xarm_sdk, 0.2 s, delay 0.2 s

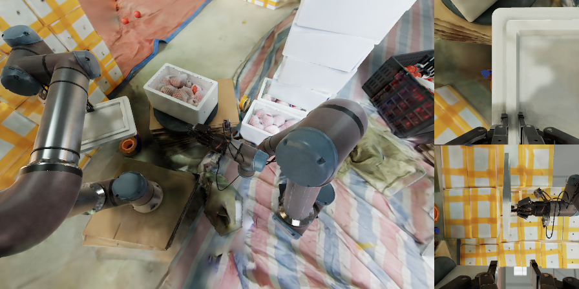R 211 143 441, 44 90 -1, 1 0 100, 42. L 304 580 446, 0 0 -100, -91 -41 0, 15. Camera -181 33 1061, 47 0 -88, 2 -100 1
right.set_servo_cartesian([211.3, 143.2, 440.9, 90.4, -0.6, 153.6])
right.set_gripper_position(410)
left.set_servo_cartesian([304.0, 579.8, 446.1, -180.0, 0.1, -65.8])
left.set_gripper_position(142)

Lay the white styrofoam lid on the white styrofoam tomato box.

right.set_servo_cartesian([211.4, 143.2, 440.8, 90.4, -0.5, 153.6])
right.set_gripper_position(408)
left.set_servo_cartesian([368.9, 419.9, 459.2, -179.9, 0.0, -96.6])
left.set_gripper_position(0)
